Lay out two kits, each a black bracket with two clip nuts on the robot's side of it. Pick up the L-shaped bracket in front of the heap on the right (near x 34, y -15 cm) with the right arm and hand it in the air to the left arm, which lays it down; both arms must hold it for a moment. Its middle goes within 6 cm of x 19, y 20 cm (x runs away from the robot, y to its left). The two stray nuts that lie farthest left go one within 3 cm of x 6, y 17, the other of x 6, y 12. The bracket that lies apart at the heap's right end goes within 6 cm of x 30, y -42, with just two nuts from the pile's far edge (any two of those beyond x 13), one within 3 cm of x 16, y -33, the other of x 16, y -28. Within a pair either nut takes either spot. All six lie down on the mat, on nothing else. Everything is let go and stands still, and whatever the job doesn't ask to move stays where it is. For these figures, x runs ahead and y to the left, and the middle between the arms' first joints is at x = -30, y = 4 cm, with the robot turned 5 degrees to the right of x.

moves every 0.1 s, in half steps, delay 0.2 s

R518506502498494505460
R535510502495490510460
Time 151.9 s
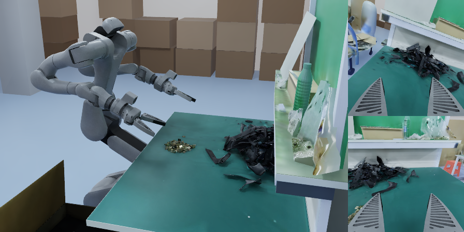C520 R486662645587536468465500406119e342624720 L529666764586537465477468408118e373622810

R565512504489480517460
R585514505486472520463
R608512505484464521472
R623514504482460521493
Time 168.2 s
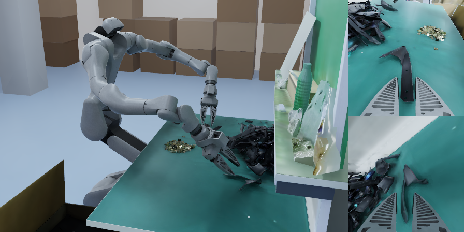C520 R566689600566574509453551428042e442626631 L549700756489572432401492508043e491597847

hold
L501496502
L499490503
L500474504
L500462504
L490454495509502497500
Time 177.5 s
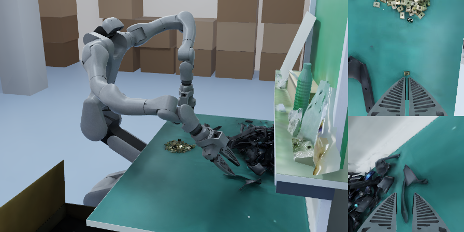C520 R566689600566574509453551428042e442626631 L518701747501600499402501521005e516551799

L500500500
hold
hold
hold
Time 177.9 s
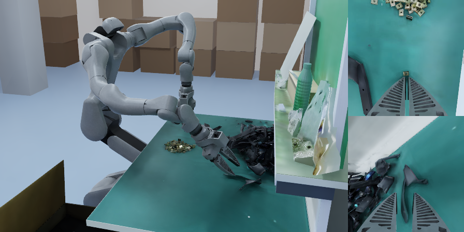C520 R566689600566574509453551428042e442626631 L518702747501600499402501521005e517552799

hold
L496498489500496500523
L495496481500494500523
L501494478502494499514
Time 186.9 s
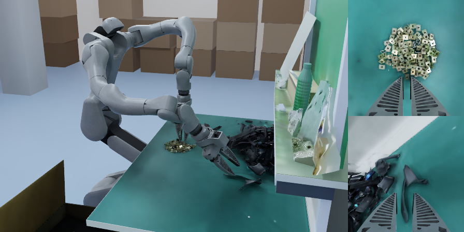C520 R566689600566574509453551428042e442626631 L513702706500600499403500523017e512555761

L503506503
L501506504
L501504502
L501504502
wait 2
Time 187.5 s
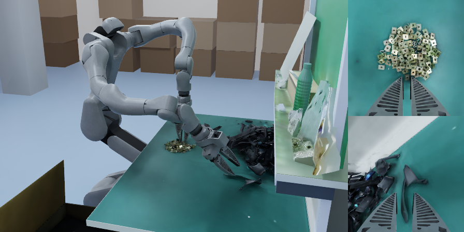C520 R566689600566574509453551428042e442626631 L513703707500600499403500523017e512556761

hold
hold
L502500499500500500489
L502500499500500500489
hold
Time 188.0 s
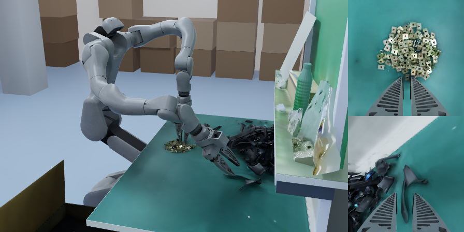C520 R566689600566574509453551428042e442626631 L513703707500600499403501523010e512556760

hold
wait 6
L500488506
L502478512
L508462527
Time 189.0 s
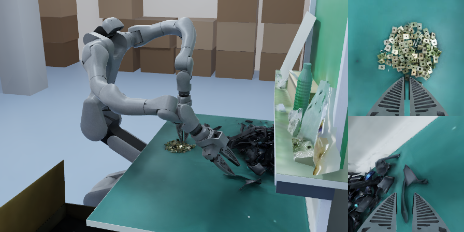C520 R566689600566574509453551428042e442626631 L513703707500600499403500523009e512555762

L508450540500496500500
L510458573499488498500
L511470600499482498500
L508492608500480500500
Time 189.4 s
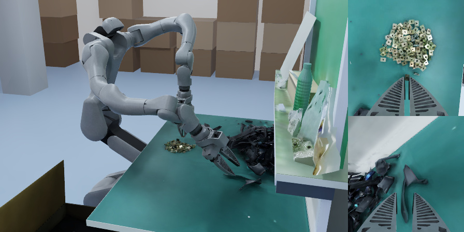C520 R566689600566574509453551428042e442626631 L514696715500600499402501520009e513550770

L506506598500480500500
L502518570498486501500
L500522540498492501500e512524549
L502522518e512526526
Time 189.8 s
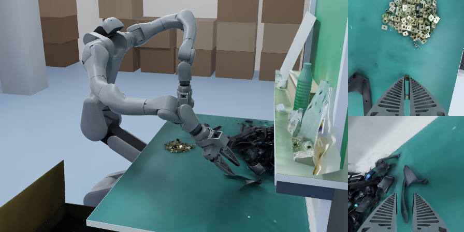C520 R566689600566574509453551428042e442626631 L515697733501600500400501510009e515548784

L497522514
L498516507
L500512504
L500506500
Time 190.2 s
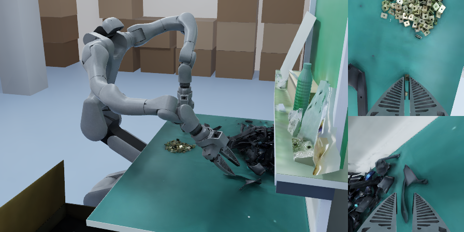C520 R566689600566574509453551428042e442626631 L515701737500600499400501507009e517552789

hold
hold
hold
R504506505500500500483 L502494499500498500516
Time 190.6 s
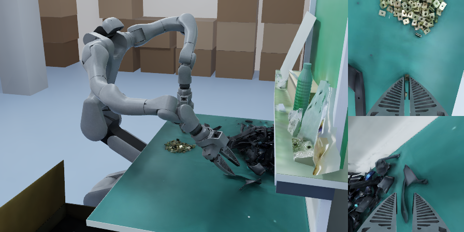C520 R566689600566574509453551428042e442626631 L515702738500600499400500507009e518553789

R508514510500500500483 L500488500500498500516
R513526517500500500492 L503474501499500498512
R515534518 L503464503
R514534516 L512446521500494500500
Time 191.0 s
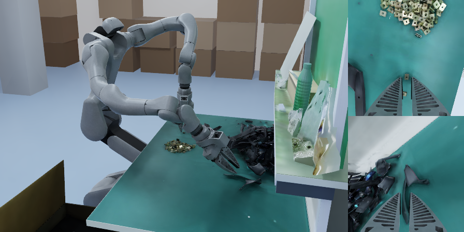C520 R567690601567574509453551428023e443626632 L515701738500600499400500507023e517552790

R514528514 L521434539500488500500
R514518510 L539428571499480498500
R511514507 L545428594500476500500
R508508504 L548436589499476498500
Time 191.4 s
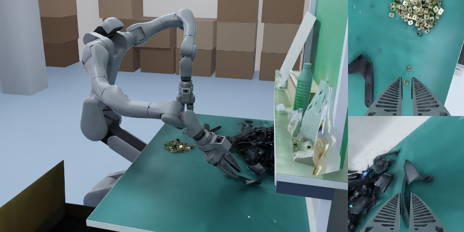C520 R569697604566574509453551428023e444628634 L519690746500600499400500499024e513546801

R508506504 L542444574499478498500
R505506502 L528460554500486500500
R505504502 L522472537499490498500e472474523
R503502501 L511486519e482476504
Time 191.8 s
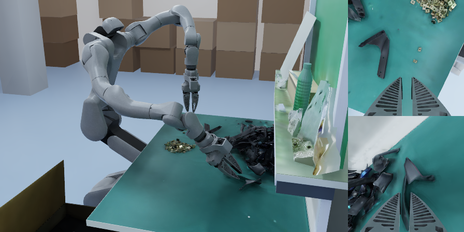C520 R571698604566574509453551428023e445628635 L526680761500600499401500486024e507542816

L513484495
L500494496
L497496497
L497496497
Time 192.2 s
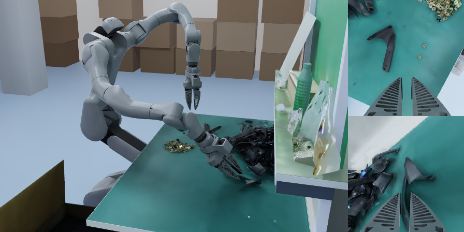C520 R571699604566574509453551428023e446628635 L528678763502600499401501483024e504539818

L497498497
hold
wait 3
R500500500500500500478
R500500500500500500478
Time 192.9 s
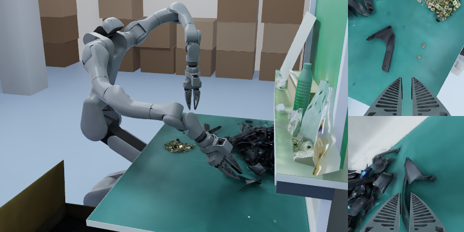C520 R571699604566574509453551428023e446628635 L527678763501600499401501483024e504539818

R500500500500500500494
hold
hold
hold
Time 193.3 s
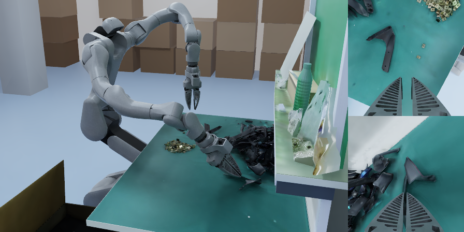C520 R571699604567574509453551428003e445628635 L527678763501600499401501483024e504539818

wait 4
R497488499
R497476497
R476462494
R457456488
R413476472
R379494461
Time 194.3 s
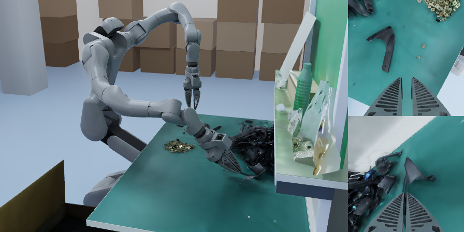C520 R569692603567574509453551428003e442628633 L527678763501600499401501483024e504539818

R357516453
R355526453
R388538469
R420544480
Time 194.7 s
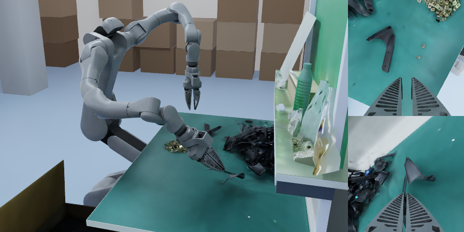C520 R545688594568573509453552428003e423631626 L527678763501600499401501483024e504539818

R460538489
R480532492
R490522497e486496497
R493518498e487494494
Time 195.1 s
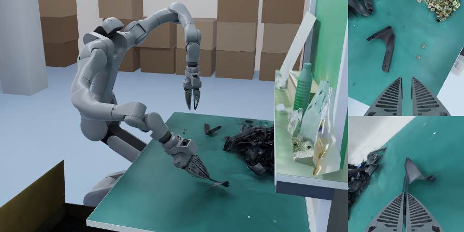C520 R536695592567574509453551428003e412631624 L527678763501600499401501483024e504539818

R496504495
hold
hold
hold
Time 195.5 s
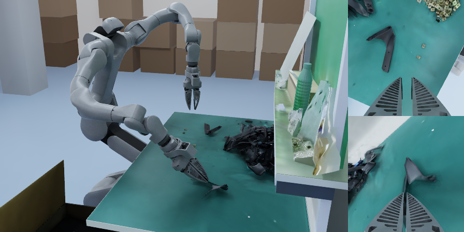C520 R535698592566574509453551428003e411631624 L527678763501600499401501483024e504539818

R498500501502500499527
R500500500502500499527
R499502498500500500520
hold
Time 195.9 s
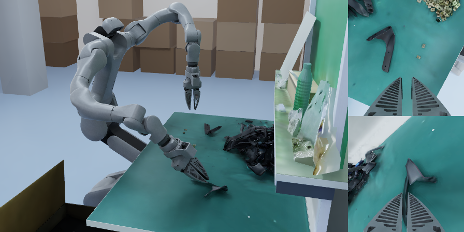C520 R535698592567574509453551428026e411630624 L527678763501600499401501483024e504539818

hold
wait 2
R497494499
R495488498
R489476493
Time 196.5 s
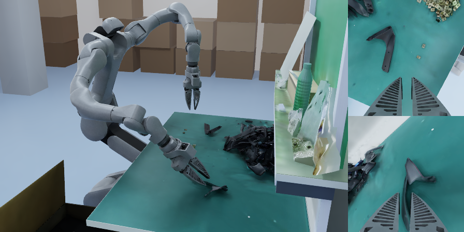C520 R535698591567574509453551428028e411630624 L527678763501600499401501483024e504539818

R483470494
R477460508494492507500
R473458525487486511500
R482462560475470520500
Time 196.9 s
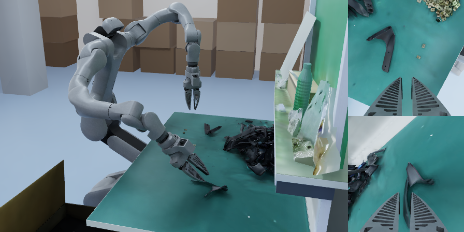C520 R532692591565575509453549427028e410628622 L527678763501600499401501483024e504539818

R486476588467458527500
R499478613464448528500e564464487
R508480621464444530500e590466495
R515470610469444526500
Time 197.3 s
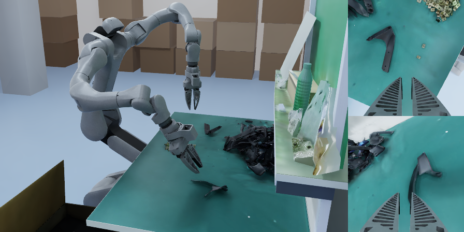C520 R527691608547588507468525408028e416622620 L527678763501600499401501483024e504539818

R524466606475446524500
R524464589480452520500
R527458578481454518500e594384495
R529458585485450518500e604374511
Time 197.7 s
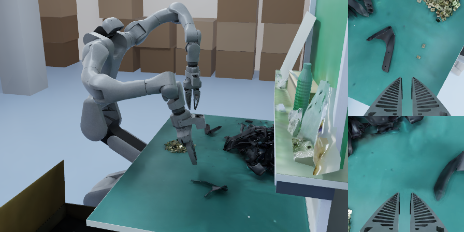C520 R524693629524597505501505400028e433611620 L527678763501600499401501483024e504539818

R534460592485446518500e617374534
R538460608487440516500e616390553
R539466618490438512500
R522488630495434508500
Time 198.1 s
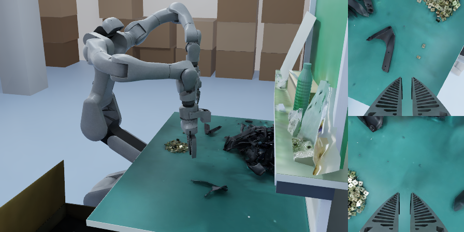C520 R525692648506600502536500407028e451594624 L527678763501600499401501483024e504539818

R506504638496430508500
R499514647500428504500e558460564
R502514649501428502500e552456566
R510504624499438498500
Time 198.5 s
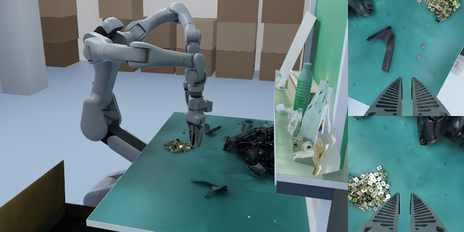C520 R526693673499600500574501433028e466585636 L527678763501600499401501483024e504539818

R504506603499450498500
R502506570500466500500
R500504547500478500500
R504500522499490498500
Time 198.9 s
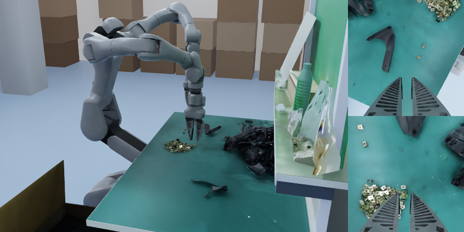C520 R527695694499600500593501463028e473580645 L527678763501600499401501483024e504539818

R501500508e503488508
Re501488504
R503496503
R503498503
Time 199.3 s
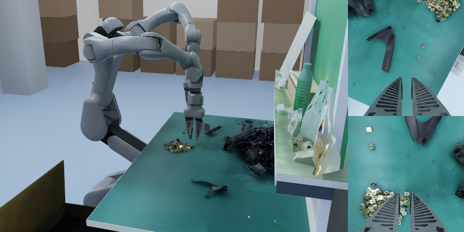C520 R527695696500600500594500467028e474578648 L527678763501600499401501483024e504539818

R501498502
hold
hold
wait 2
R502514499
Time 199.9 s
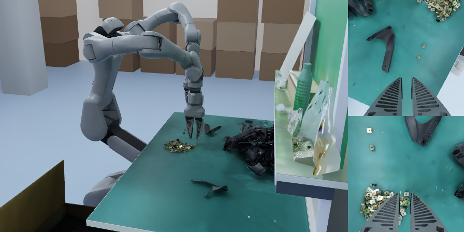C520 R527695696500600500594500467028e474578648 L527678763501600499401501483024e504539818

R504524499
R502530499
R504526499
R503522497
R501514497
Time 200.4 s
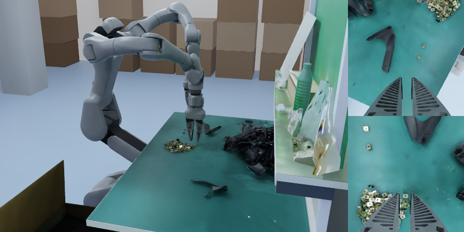C520 R528699696500600500594500467028e475580649 L527678763501600499401501483024e504539818

R499512498
R500514500
R501514497
R501512497e501498504
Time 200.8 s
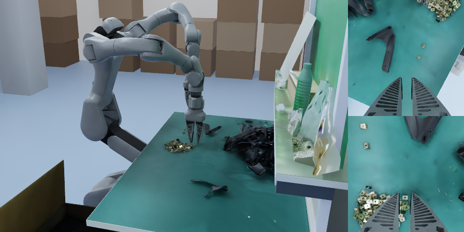C520 R528701696500600500594500467028e475581649 L527678763501600499401501483024e504539818

R499512498e501496504
R503504501
R502502499
hold
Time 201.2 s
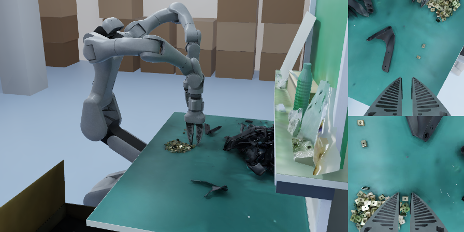C520 R528703696500600500595500467028e475582650 L527678763501600499401501483024e504539818

hold
hold
hold
hold
hold
R500502500
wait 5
R500502500501500502481
R500500500501500502481
R500500500500498500492
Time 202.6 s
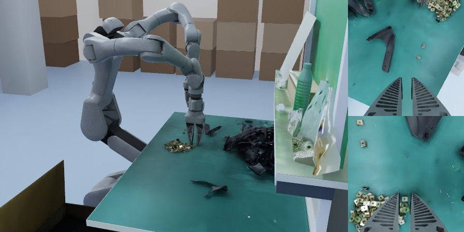C520 R528703696500600500594500467023e475582650 L527678763501600499401501483024e504539818

hold
hold
hold
R502500499500500500505
